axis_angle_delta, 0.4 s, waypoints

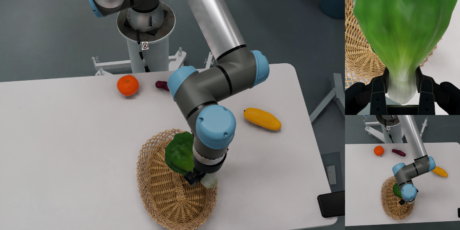R 567 443 117, 0 0 -100, -91 42 0, 42. Camera 850 452 970, -43 -16 -89, -38 92 2

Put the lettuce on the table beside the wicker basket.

position: -0.4 0.8 0.8; rotation: 0.65 -0.74 0.14 0.2; gripper: 0.2
